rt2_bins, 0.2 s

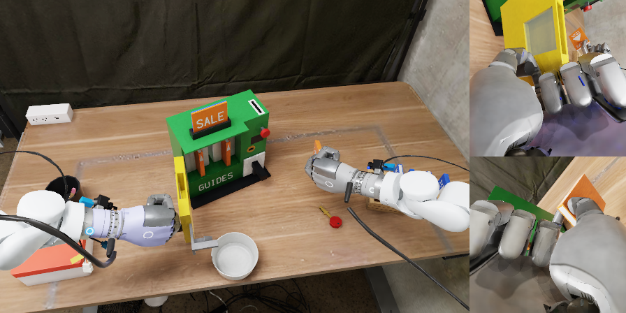R 585 -244 142, 96 -20 -21, -22 -98 -5, 9, tips -57 -152 226, -55 -169 227, -30 -142 132, -9 -145 129, 10 -152 121. L 478 173 164, 83 -28 -48, -32 -95 1, 0, tips -47 169 208, -48 176 211, -24 157 120, -4 160 116, 15 165 107. Camera 35 94 876, 62 -11 -77, -18 -98 0

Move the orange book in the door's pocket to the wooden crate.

0 121 107 125 124 111 124 255 128 128 128 128 128 128 128 128 128 128 128 128 128 128 128 128 128 128 128 128 128 255 128 128 128 128 128 128 128 128 128 128 128 128 128 128 128
